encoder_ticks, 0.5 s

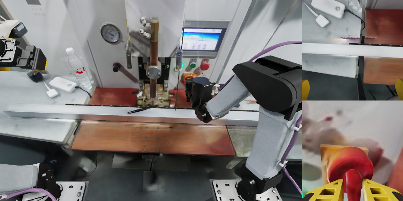R joints 22 112 37 60 24 89, 448 -205 89, 97 -6 -24, -25 -12 -96, 17. L joints 13 76 97 -84 6 12, 268 358 314, 46 2 -89, 1 -100 -1, 93. Camera -84 -2 561, 67 -1 -75, -1 -100 0
2294,3325,2465,2732,2325,3056,17,2200,2915,3156,1091,2111,2185,93

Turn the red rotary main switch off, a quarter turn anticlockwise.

2295,3322,2469,2714,2323,2377,3,2200,2915,3156,1091,2111,2185,93
